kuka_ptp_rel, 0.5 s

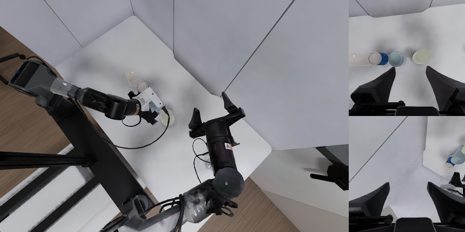R joints -13 90 -83 70 65 52, 422 -224 388, 61 73 -32, -70 30 -65, 93. L joints -60 114 -96 28 65 -66, 309 -37 183, 46 -1 -89, -5 -100 -2, 73. Camera 232 -269 832, 19 20 -96, 74 -67 0

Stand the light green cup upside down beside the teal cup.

R: GRIP(94.3)
L: PTP_REL {A1 0.00, A2 -0.03, A3 0.19, A4 0.04, A5 -0.14, A6 -0.09}
L: GRIP(73.8)
